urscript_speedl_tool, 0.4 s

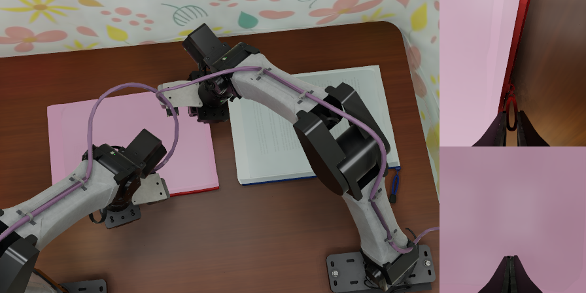R -54 997 336, -42 91 -8, -17 1 98, 0. L -205 986 139, -21 98 -6, 35 2 -94, 8. Camera 1018, 0 97 25, 100 0 0

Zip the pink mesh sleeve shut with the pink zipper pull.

speedl(in_tool([0.000, 0.000, 0.000, 0.00, 0.00, 0.00]), a=5) # right
rq_move(255) # right
speedl(in_tool([0.132, 0.029, -0.021, 0.00, 0.00, 0.00]), a=5) # left
rq_move(255) # left
